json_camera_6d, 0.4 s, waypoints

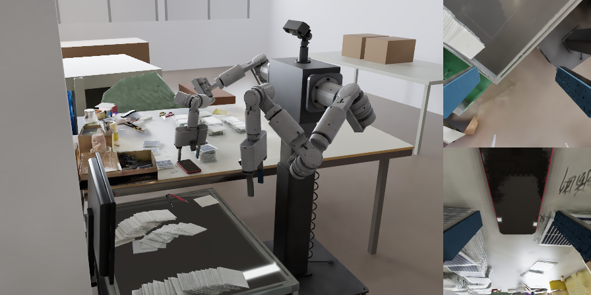R -167 49 2197, -14 79 59, -90 15 -41, 89. L 119 135 1516, 7 93 37, 40 -36 84, 94. Camera 921, 0 -94 -34
{"right": {"position": [-0.167, 0.049, 2.197], "rotation": [0.414, 0.589, -0.694, -0.899, 0.146, -0.412], "gripper": 0.089}, "left": {"position": [0.119, 0.135, 1.516], "rotation": [-0.915, -0.089, 0.392, 0.397, -0.362, 0.843], "gripper": 0.094}}

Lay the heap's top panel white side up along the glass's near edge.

{"right": {"position": [-0.169, 0.039, 2.196], "rotation": [0.413, 0.588, -0.696, -0.900, 0.145, -0.411], "gripper": 0.089}, "left": {"position": [0.119, 0.135, 1.516], "rotation": [-0.916, -0.088, 0.392, 0.396, -0.363, 0.844], "gripper": 0.093}}
